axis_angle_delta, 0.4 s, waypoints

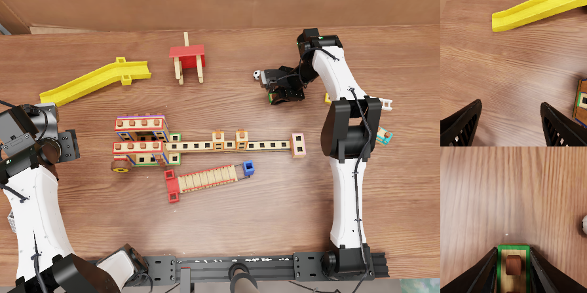R 494 -142 14, -5 49 -87, 99 12 1, 31. L 300 429 170, 49 29 -82, 22 -95 -21, 65. Camera 27 32 872, 34 0 -94, -2 -100 -1

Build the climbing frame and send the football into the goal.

right position: -0.3 0.2 4.1; rotation: -0.34 -0.94 0.04 0.7; gripper: 0.0
left position: 0.0 0.0 0.0; rotation: -0.44 0.81 -0.38 0.1; gripper: 6.5
